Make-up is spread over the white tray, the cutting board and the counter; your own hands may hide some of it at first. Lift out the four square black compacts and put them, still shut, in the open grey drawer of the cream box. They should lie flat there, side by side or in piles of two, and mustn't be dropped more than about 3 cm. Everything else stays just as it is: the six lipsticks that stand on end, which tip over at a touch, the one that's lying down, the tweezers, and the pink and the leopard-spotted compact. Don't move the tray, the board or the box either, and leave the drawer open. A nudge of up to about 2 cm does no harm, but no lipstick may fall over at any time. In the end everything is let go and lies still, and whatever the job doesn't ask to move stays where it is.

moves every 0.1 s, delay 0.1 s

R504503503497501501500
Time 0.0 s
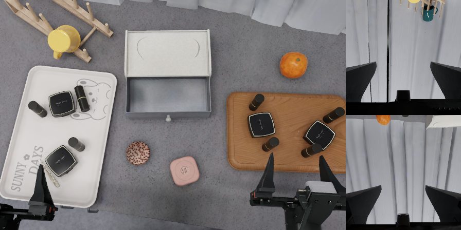C573 R557648278504509600400501504089 L429647272503514599400505503090

R509505505494503502500
R517508510490505505500
R523505515488507507500
R525502518487508508500
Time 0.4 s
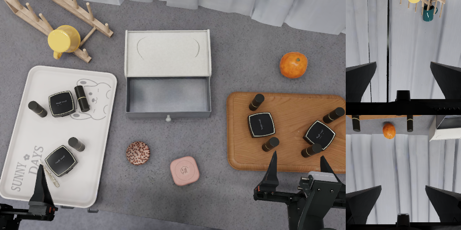C573 R561655280509524597401499510089 L429647272503514599400505503090

R525502520487508508500
R526506519486508507500
R526507519486508507500
R526509519485508507500
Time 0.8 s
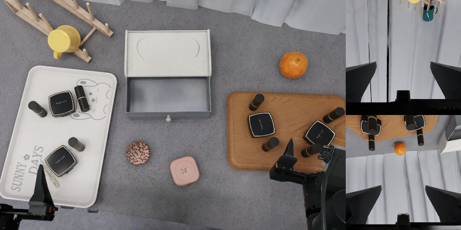C573 R571661286517546587403493522089 L429647272503514599400505503090

R526512519484508508500
R526514518484509508500
R525515517483509508500
R525517516483509507500
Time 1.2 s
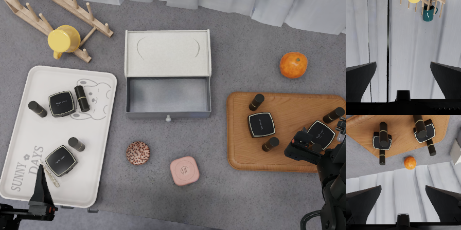C573 R580668292519566572407490534089 L429647272503514599400505503090

R526519516483510507500
R526521514482510507500
R525521514482510507500
R523524512482510507500
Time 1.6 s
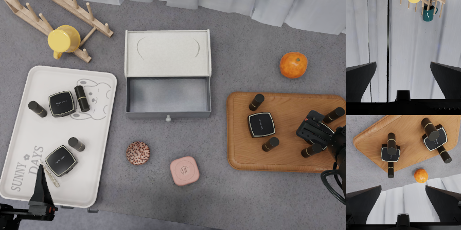C573 R588677297519583552412491546089 L429647272503514599400505503090

R521526511482510507500
R519528508481510507500
R518529507481510507500
R514530505485508505500
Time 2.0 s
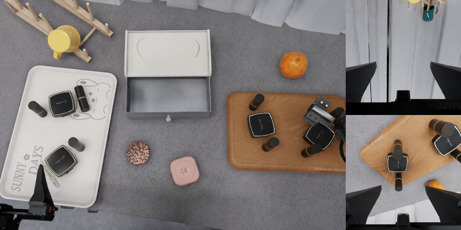C573 R595688301515594529418495557089 L429647272503514599400505503090

R511530503490506503500
R507519502495504501500
R506516503
R506515504
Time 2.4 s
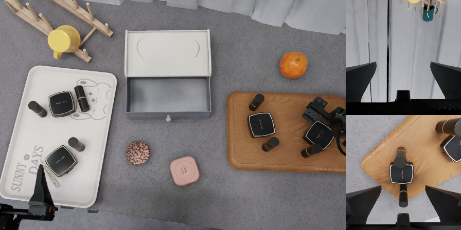C573 R597698301512598517422499562089 L429647272503514599400505503090

R506517504
R505511502
R504510502
R504510502
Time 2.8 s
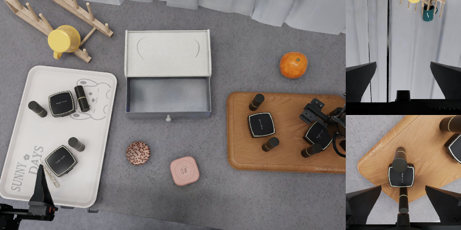C573 R598702302512598517422499562089 L429647272503514599400505503090

R504511501
R504509502
R504508502
R504506501
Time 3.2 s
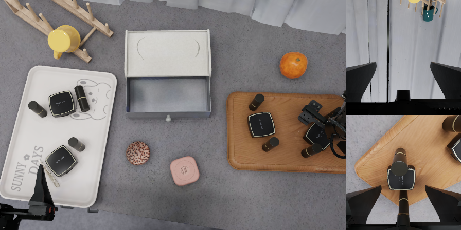C573 R598706302512598517422499562089 L429647272503514599400505503090

R504506501
R504507501
R503506501
R504504501
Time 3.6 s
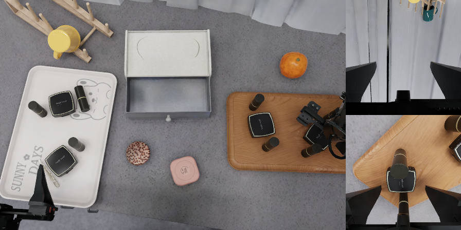C573 R598708302512598517422499562089 L429647272503514599400505503090

R504502502
R503501501
R504501501
R504501501
R504501502
R504501502
R504501501
R504501501
R504501502
R504501502
R504501501
R504501502
R504501502
R504501502
R504501502
R504501502
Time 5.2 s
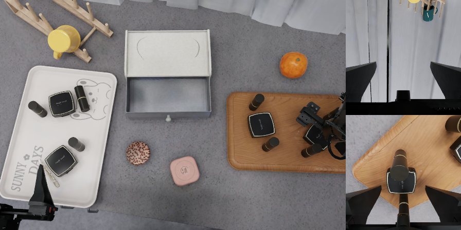C573 R598708302512598517422499563089 L429647272503514599400505503090

R503500501
R502499501
hold
hold
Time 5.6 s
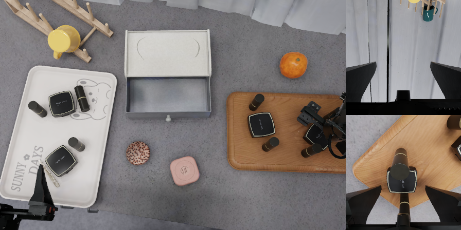C573 R598708302513598517422499563089 L429647272503514599400505503090

R501509500
R502518500
R501519501
R501515501
R501507501500500500465
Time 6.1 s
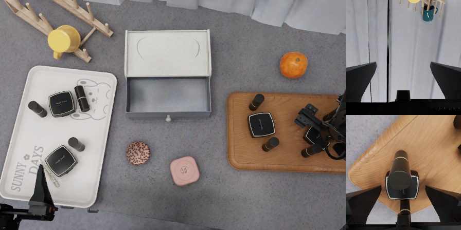C573 R599714302513598516423499563089 L429647272503514599400505503090

R500503500500500500465
R500501500500500500478
R500500500500500500488
R500500500500500500488
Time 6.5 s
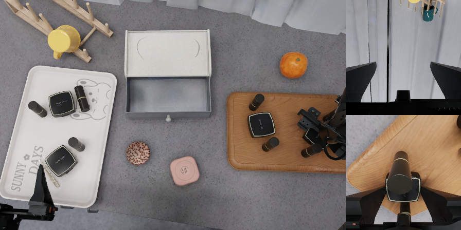C573 R599715302513598516423500563067 L429647272503514599400505503090

R500501500500500500488
R500492500 L500503501498501501500
R500483500 L500506503496503502500
R500469500 L500509505494505504500
R501461502 L501507506493506505500
R501460502 L501507506493506505500
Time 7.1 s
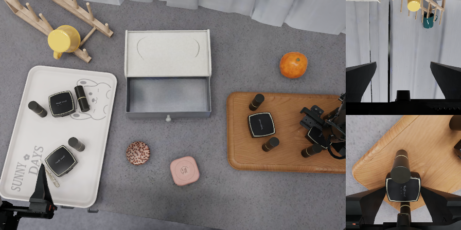C573 R599708302513598516423500563067 L428651274506522597400503505090

R499462500500499500490 L501508506493507505500
R497461499 L500509506493507506500
R497463500 L501507505493507506500
R485474505500496500490 L501509506492508506500
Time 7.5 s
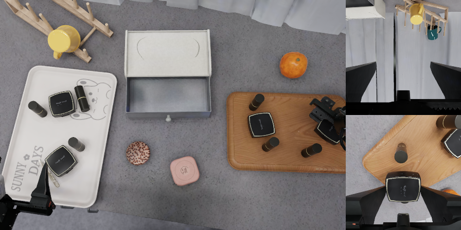C573 R599694302513598516423500563067 L428655276511534594401499512090

R472484508500493500490 L500513507490509507500
R464490511500491501490 L500517508488509508500
R463492512501491501490 L500516508489510508500
R464495511501492500490 L500517507488510508500
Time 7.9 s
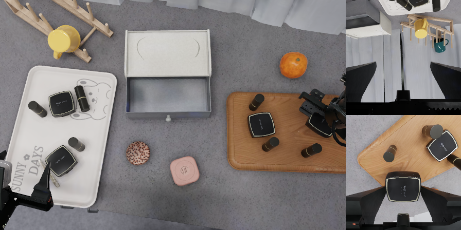C573 R589688305511598517417500556067 L428661278517548586403494523090

R463496512501493500490 L500517506488510508500
R463498511500493500490 L500517505488510508500
R465498510500493500490 L500519505487510507500
R465498512501493500490 L500519504487510507500
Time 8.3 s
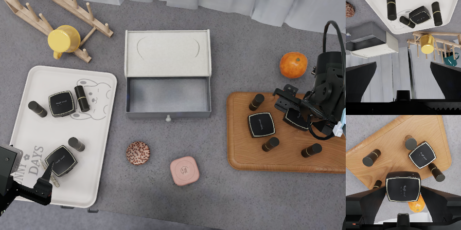C573 R575688309509598518412499547067 L427668281521563575407490535090

R465498512501493500490 L501519504487509507500
R465499512500492500490 L500520503487509508500
R465499512500492499490 L499520503487509508500
R465499511500493499490 L499521502487509508500
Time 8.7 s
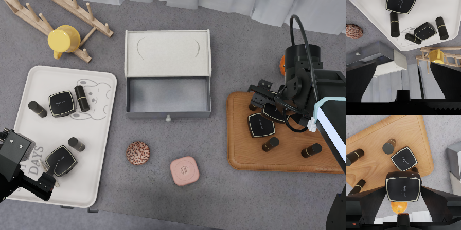C573 R561688313507598519408499538067 L427675283523577560412489547090

R464498511500493500490 L499521502487509508500
R465498512501493500490 L499521501486509508500
R464499511501493500490 L499520501486509507500
R464500511500492500490 L500521500486509507500
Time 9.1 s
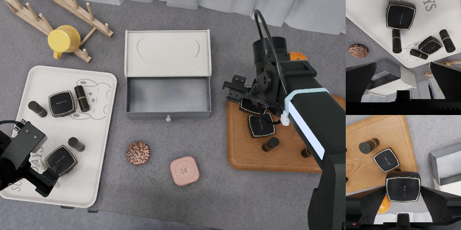C573 R548687317505598520404499529067 L427683284520587544419490558090

R465499511500492500490 L500521499486509507500
R465499511500492499490 L500522498485509507500
R464499511500493499490 L499521497485509507500
R464500511500493500490 L499522496487508506500
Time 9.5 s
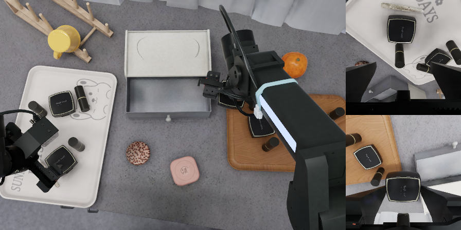C573 R534688321503598521402499518067 L426690285516595526427494568090

R465500510500493500490 L500523496489507505500
R465502510500492500490 L500524497493505503500
R464503510500492500490 L500524497496503501500
R478503506500495499490 L500516498
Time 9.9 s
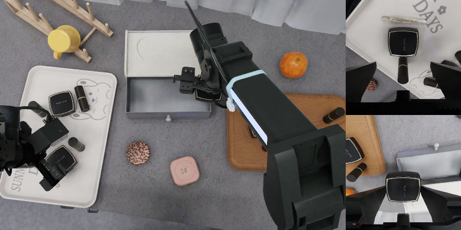C573 R521688325501598521400499509067 L426698285512598515432498573090

R482505505500496499490 L501515498
R483506506500496499490 L501515499
R480507506500495500490 L501516497
R486505503500496500490 L501511498
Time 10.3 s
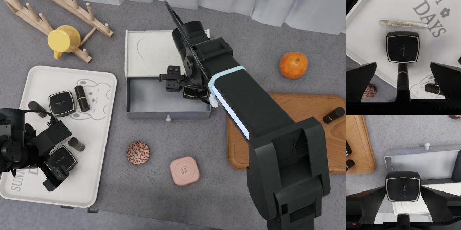C573 R513690328500598521400499504067 L426704285512598514432498574090

R490506503500497500490 L501510497
R492507503500497500490 L501510497
R491508502500496500490 L501510496
R492507502500496500490 L501509497
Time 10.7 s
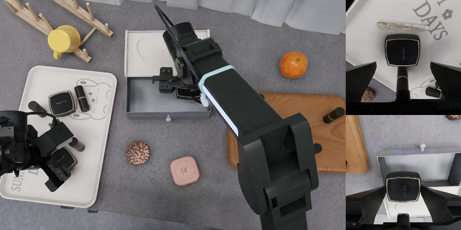C573 R510693328500598520400500501067 L426707285512598515432497574090

R493506504501497501490 L501508497
R493504503 L501507496
R494505502 L501507496
R495506501500497501490 L501508496
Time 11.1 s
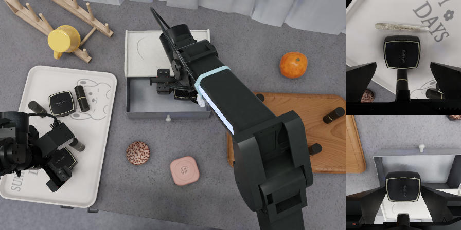C573 R508695329499598521400500499067 L426708285512598515432497574090

R496505501 L501507496
R497503500 L501505496
R497501501 L501503496
R497500501 L501503496
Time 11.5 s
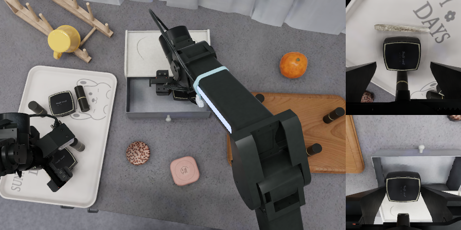C573 R508697329499598521400500497067 L426710285512598515432497574090

R497500501 L501503496
R497500501 L501503496
R497500501 L501503496
R497500501 L501503496
R498500501 L501502497
L501501498
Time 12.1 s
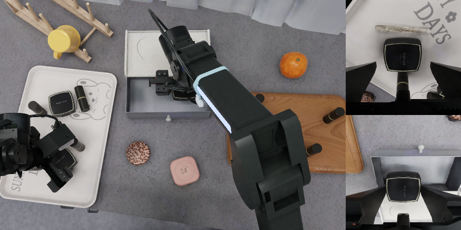C573 R508697329498598520400499497067 L426710285512598514432498574090

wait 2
R500511500 L501504499
R501522499 L501507500
R502533498 L501510500
R502539498500501499490 L501511502
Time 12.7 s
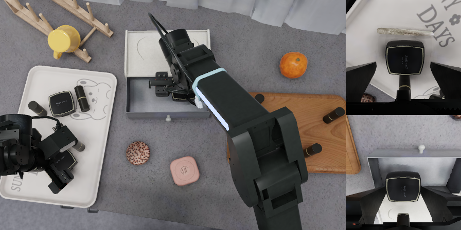C573 R507702329498598521400499496067 L426712284512598513433499574090

R501534500 L500511501
R502530501 L500509502
R502527501 L500509502
R502520500 L500506502
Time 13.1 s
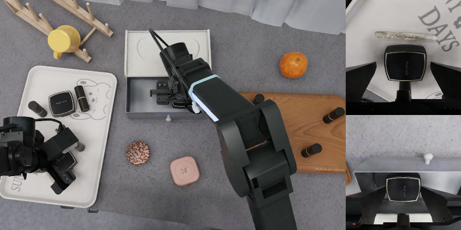C573 R507714329498598521400499496067 L426716284513598513433499574090

R503512499 L500503501
R502504500500501499514 L500501501501499500465
R502502500500501499512 L500501501501499500465
R503502499499501499509 L500501501501500500477
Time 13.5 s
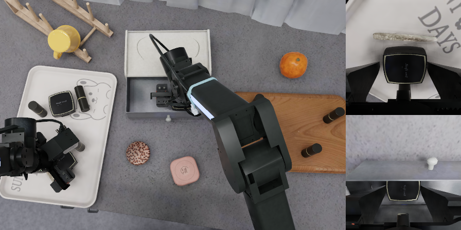C573 R507718329498598521400499496073 L426717284512598513433498574072

R503502499 L500500500500500500489
R503502498 L500500500500499500488
R503502497 L500500500500499500488
R503493498 L500491501
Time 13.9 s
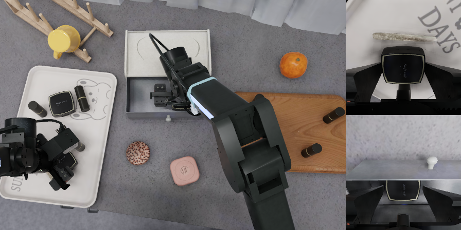C573 R507718329498598521400499496078 L426717284512598513433498574067

R503485498 L500483500
R503467498 L500465500
R502452500 L500452501
R506447499501500499511 L501445501
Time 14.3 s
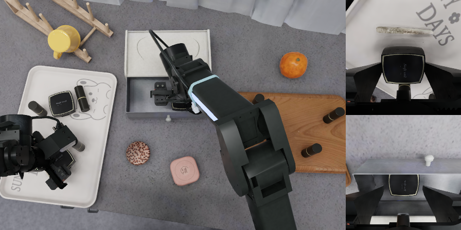C573 R507711329498598520400499496078 L427709285512598514433498574067

R510451496500499499511 L501446499499498500490
R519464491499498498507 L512463504498494500490
R526474489498498499500 L521479512498490500490
R531483486498498499500 L528491518499487500490
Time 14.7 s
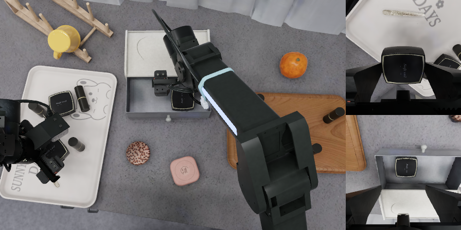C573 R511694328498598522400499494089 L429692287512598514431498572067

R533488485499497499500 L527494521500485500490
R533492485500497499500 L527496523500485500490
R532495487500497500500 L527497524501485500490
R532497488500497500500 L527498523501485500490
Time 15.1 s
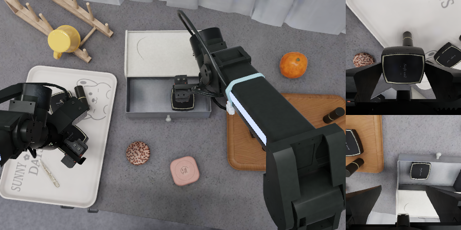C573 R523690323499598521400501492089 L440690295510598515421498561067

R533498488500497501500 L528499523501485500490
R533498487500496501500 L528499524501485500490
R532498487500496500500 L527498524501486500490
R531499487500496500500 L527498524501486500490
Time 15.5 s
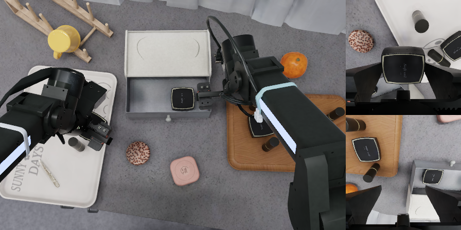C573 R536690319498598520401500489089 L451690303507598516412498548067

R531500487501497500500 L527499524500485500490
R532501487501497501500 L527499523500485500490
R531502487500496501500 L526499523501485501490
R530506488500496501500 L526499523501486501490
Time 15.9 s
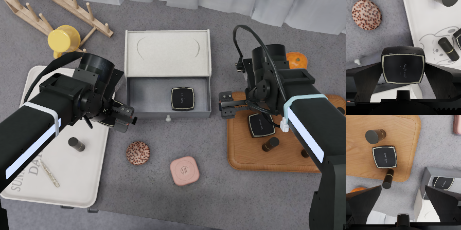C573 R548690314497598520401500486089 L463690311505598517406499534067

R529510487500496500500 L527500523501486501490
R523517489 L526501523500486501490
R518522492 L526501522501486501490
R509516496 L514500514501490501490
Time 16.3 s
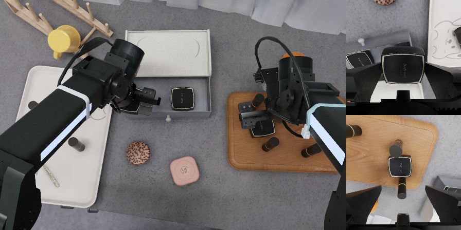C573 R558695310497598520402501482089 L474691320502598518402499520067

R503516497 L511502513501491501490
R499515499 L512502515501490501490
R499518497 L514503516501491501490
R499511498 L509502509501494501490
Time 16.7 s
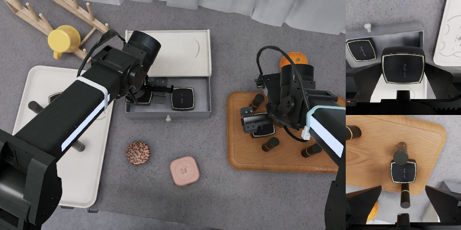C573 R560701310497598521402501482089 L480692325501598518400499510067

R499509498 L505503508501494502490
R499509498 L504504509501494502490
R499510497 L505505509501495502490
R499508497 L504505507501496501490
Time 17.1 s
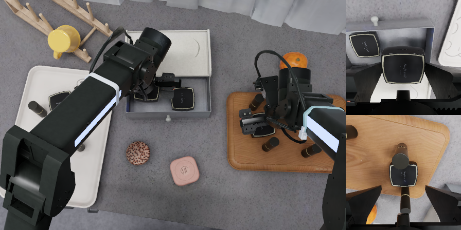C573 R560705310497598521402501482089 L483693327500598517400499504067

R499507497 L503504507502496502490
R499506497 L502502507502496502490
R499507497 L501504506502496502490
R499507497 L499506505501496501490
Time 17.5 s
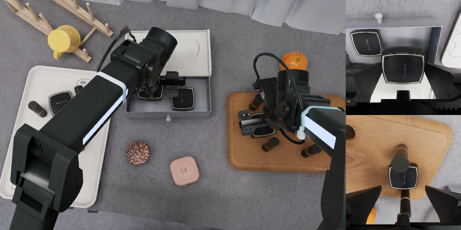C573 R560707310497598521402501482089 L486695329499598517400499501067

R499506496 L498505505501497501490
R499503496 L498502505
R499501497 L498499504
R499501497 L498499504
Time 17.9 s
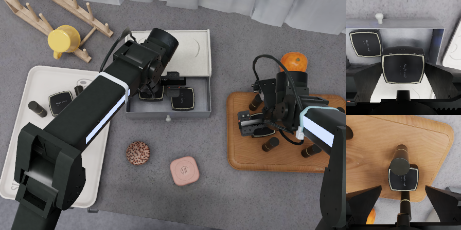C573 R560708310497598521402501482089 L486696329498599517400498499067

R499501497 L497499504
R499501497 L497499504
R499501497 L498499504
R499501497 L498499504
R499501497 L497499504
R499501497 L497500504
R500501497 L498500504
R500501498 L498500504
L497500504
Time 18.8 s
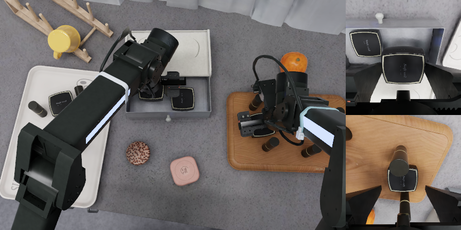C573 R560708309496598521402500482089 L486696329498599517400498499067

L497499504
L498500504
L498500504
L497499504
L498499504
L498500504
L497500504
L497500504
L498500504
L497500504
L497500504
L497500504
L498500504
R500503501 L498510504
R500507501 L498521503
R501511501 L497533503
R501512502 L497538503
